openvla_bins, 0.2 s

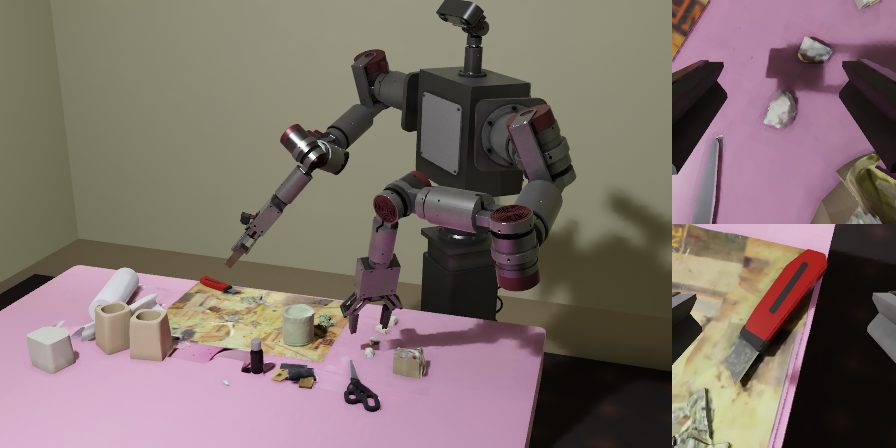R -273 91 2048, -64 71 29, 5 -34 94, 82. L 71 224 1741, -8 74 67, 96 -11 24, 59. Camera 869, 0 -94 -34

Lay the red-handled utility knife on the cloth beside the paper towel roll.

125 132 130 128 130 128 181 128 128 128 128 128 128 185
